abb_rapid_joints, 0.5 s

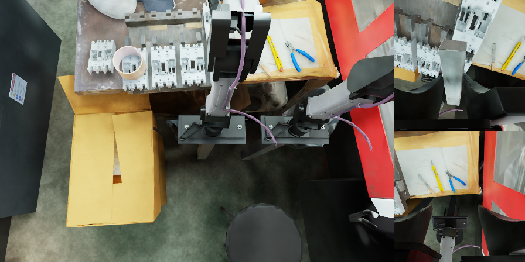R joints -11 86 111 -88 -5 -10, 274 -187 306, 46 0 -89, 0 -100 0, 87. L joints -2 97 102 -88 -8 -22, 285 141 213, 12 13 -98, 36 -93 -8, 34. Camera -187 218 795, 22 -3 -98, -1 -100 3
T_ROB_R: MoveAbsJ [-11.0,86.1,111.5,-88.4,-4.9,-10.2], vmax, fine, tool0;
T_ROB_R: g_MoveTo 87.0;
T_ROB_L: MoveAbsJ [-1.8,96.9,101.6,-88.3,-8.0,-22.3], vmax, fine, tool0;
T_ROB_L: g_MoveTo 34.1;

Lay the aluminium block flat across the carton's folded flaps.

T_ROB_L: MoveAbsJ [10.8,95.6,101.5,-89.7,-9.2,-15.3], vmax, fine, tool0;
T_ROB_L: g_MoveTo 0.0;
